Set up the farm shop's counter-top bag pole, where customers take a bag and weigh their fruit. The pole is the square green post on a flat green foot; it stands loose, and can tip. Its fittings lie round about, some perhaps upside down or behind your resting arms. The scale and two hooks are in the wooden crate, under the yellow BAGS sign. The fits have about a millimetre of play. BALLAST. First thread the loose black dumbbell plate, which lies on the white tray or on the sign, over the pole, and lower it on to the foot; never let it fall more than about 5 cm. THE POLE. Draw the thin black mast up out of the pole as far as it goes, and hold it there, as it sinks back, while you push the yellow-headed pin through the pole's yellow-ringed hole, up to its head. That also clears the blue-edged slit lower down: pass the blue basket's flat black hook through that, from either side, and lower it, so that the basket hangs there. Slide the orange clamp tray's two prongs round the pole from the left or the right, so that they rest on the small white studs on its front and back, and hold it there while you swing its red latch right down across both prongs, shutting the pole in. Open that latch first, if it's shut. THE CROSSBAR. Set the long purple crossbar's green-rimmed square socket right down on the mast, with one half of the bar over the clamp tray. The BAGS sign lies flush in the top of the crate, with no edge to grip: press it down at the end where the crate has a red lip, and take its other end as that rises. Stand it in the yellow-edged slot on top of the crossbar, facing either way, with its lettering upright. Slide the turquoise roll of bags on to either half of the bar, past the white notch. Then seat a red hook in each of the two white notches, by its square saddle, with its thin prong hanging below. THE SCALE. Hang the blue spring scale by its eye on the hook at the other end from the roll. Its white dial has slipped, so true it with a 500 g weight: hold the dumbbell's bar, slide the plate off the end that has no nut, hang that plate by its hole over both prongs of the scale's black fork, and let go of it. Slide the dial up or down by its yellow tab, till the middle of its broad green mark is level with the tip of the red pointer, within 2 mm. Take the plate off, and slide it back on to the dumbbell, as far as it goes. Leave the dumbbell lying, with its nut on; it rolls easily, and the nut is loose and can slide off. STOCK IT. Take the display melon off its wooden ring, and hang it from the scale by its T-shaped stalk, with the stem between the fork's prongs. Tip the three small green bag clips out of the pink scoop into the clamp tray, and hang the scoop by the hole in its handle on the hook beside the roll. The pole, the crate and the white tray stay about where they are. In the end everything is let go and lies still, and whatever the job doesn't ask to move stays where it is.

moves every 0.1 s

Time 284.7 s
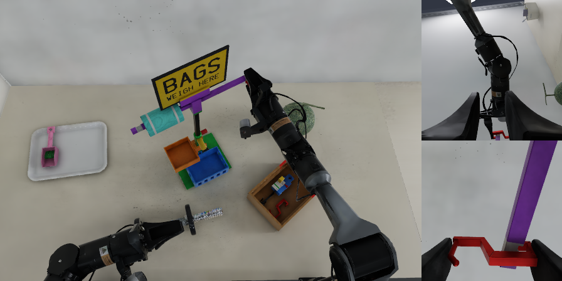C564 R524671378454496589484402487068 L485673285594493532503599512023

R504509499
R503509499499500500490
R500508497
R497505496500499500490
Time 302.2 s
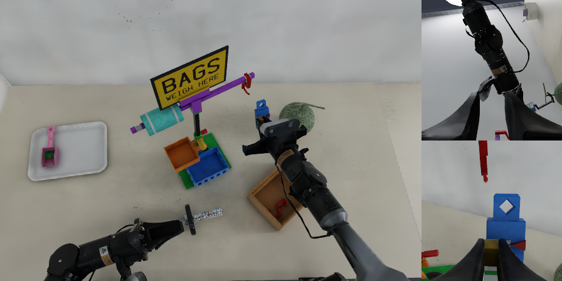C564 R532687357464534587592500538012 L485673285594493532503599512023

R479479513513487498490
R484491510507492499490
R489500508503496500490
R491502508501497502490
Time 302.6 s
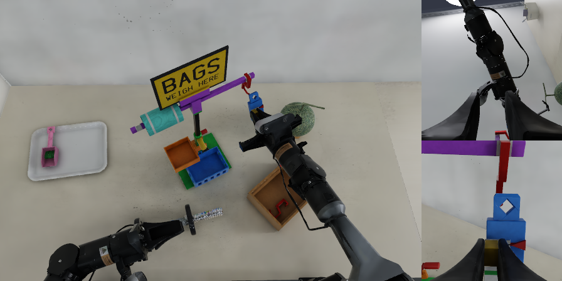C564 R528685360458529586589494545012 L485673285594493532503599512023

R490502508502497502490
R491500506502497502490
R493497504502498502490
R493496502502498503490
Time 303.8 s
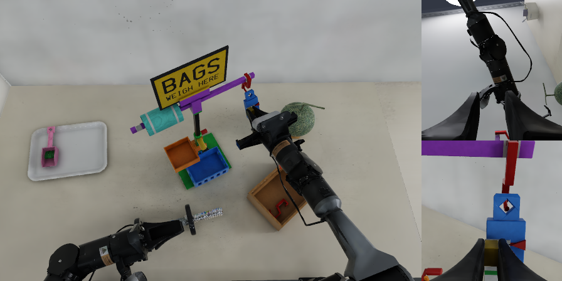C564 R526685362456527586588495547012 L485673285594493532503599512023

hold
R502501501
R503502501
R503502501
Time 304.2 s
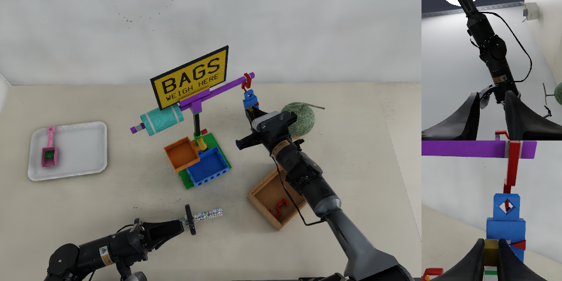C564 R526685362455527585588495548012 L485673285594493532503599512023

R504502502
R504502501
R503502501
R503502501
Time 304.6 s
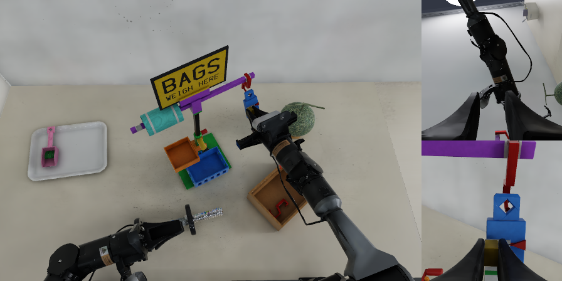C564 R526685362455527585588495548012 L485673285594493532503599512023

R503502501
R503501501
R502501500
hold
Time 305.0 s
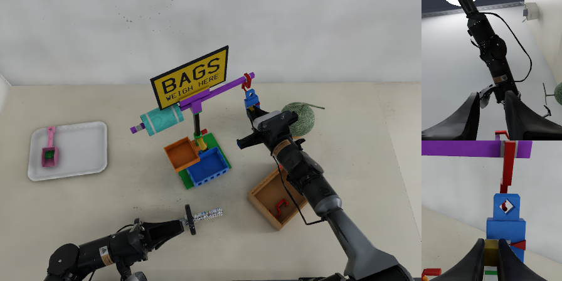C564 R527685363455527585588495547012 L485673285594493532503599512023

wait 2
R499503501
R497505503499500500490
R495505503
R494505504501499501490
R494503505504499502490
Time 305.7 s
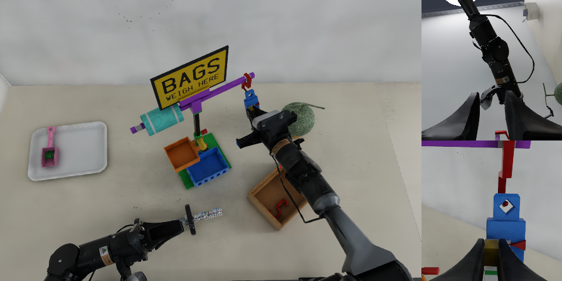C564 R526687364456527586588496547012 L485673285594493532503599512023

R495502505507499503490
R496504505508499504490
R496505504509500504490
R496504504509500504490
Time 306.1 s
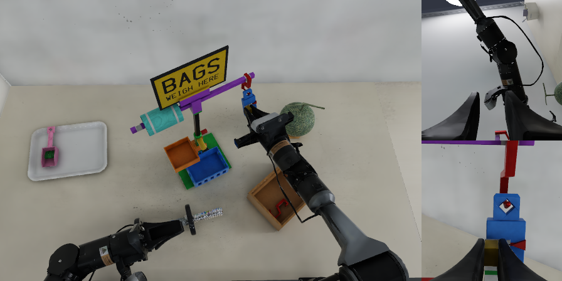C564 R525689366454518587588496547012 L485673285594493532503599512023

R496503504510500504490
R495502504510499505490
R495501504510499505490
R495500503510499505490
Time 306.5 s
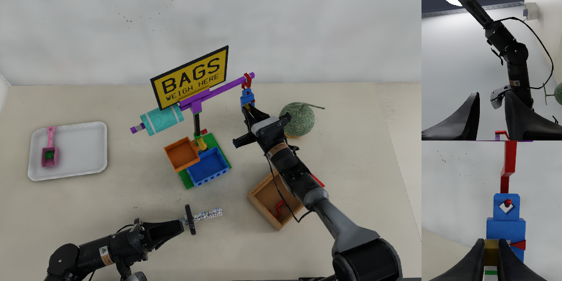C564 R524690368453507588588497547012 L485673285594493532503599512023

R495500503510499505490
R495500503511499505490
R495500504511500504490
R496500504510500504490
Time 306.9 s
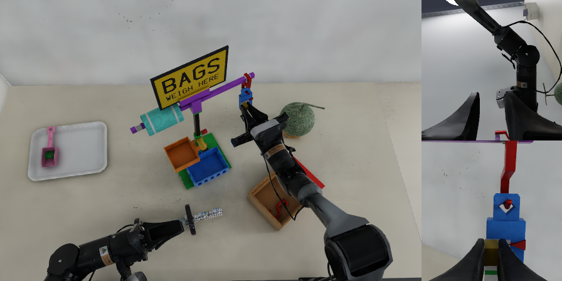C564 R523691370452495588588496547012 L485673285594493532503599512023

R497499502507500503490
R498499500504500502490
R498499499
R498499498
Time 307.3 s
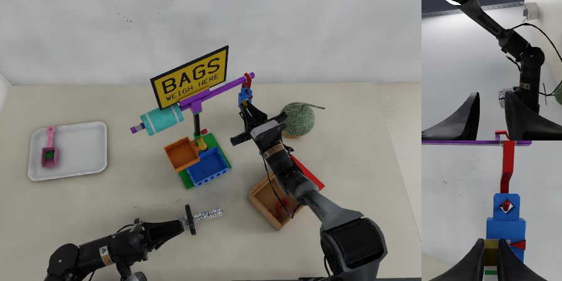C564 R523690371453490588588497547012 L485673285594493532503599512023

R498500498
R498500498
hold
hold
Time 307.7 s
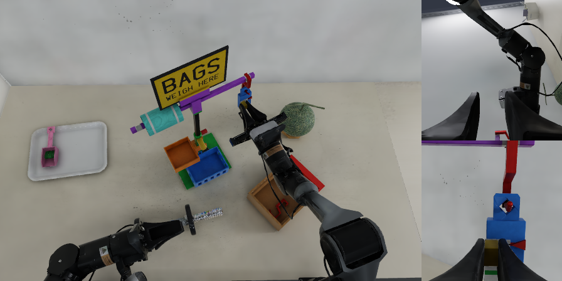C564 R522690370453490588588496547012 L485673285594493532503599512023

hold
hold
R500503500 L501504502492501501540
R500506500 L503509505485503502540
